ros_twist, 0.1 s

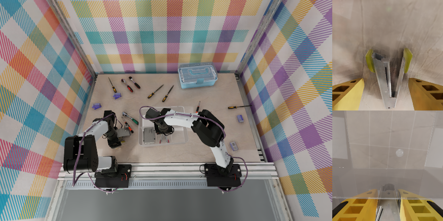R 232 26 26, 12 2 -99, 10 -100 0, 26. L 179 316 14, 0 0 -100, -93 -38 0, 58. Camera -162 6 950, 51 0 -86, 0 -100 -1

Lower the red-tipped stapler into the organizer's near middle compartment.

right_twist: {linear: {x: 0.000, y: 0.000, z: 0.000}, angular: {x: 0.00, y: 0.00, z: 0.00}}
right_gripper: {position: 0.012}
left_twist: {linear: {x: 0.005, y: 0.000, z: -0.003}, angular: {x: 0.00, y: 0.00, z: 0.00}}
left_gripper: {position: 0.059}
